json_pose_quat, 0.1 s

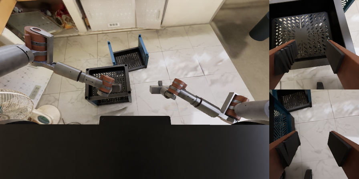R 478 -173 353, 53 2 -85, 0 -100 -3, 50. L 495 172 350, 53 3 -85, 0 -100 -3, 49. Base. Head 0 68. Camera 154 -1 1112, 37 1 -93, 0 -100 0
{"right": {"position": [0.478, -0.173, 0.353], "rotation": [0.013, -0.961, 0.004, -0.276], "gripper": 0.050}, "left": {"position": [0.495, 0.172, 0.350], "rotation": [0.017, -0.960, 0.003, -0.278], "gripper": 0.049}, "base": [0.000, 0.000, 0.000], "head": [0.000, 1.188]}

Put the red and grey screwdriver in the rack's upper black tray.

{"right": {"position": [0.478, -0.172, 0.353], "rotation": [0.013, -0.961, 0.005, -0.276], "gripper": 0.049}, "left": {"rotation": [0.017, -0.960, 0.004, -0.279], "gripper": 0.048}, "base": [0.000, -0.001, -0.001], "head": [0.000, 1.186]}
